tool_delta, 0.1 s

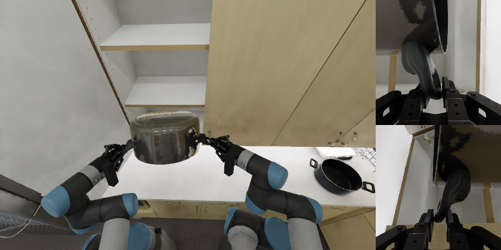R 103 567 413, -62 32 72, -3 -92 38, 15. L -303 564 382, 32 34 88, 3 93 -37, 14. Camera 1161, -2 73 68, 100 2 0

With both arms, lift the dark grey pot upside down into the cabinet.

R507523494493500495485 L496477497507497503486
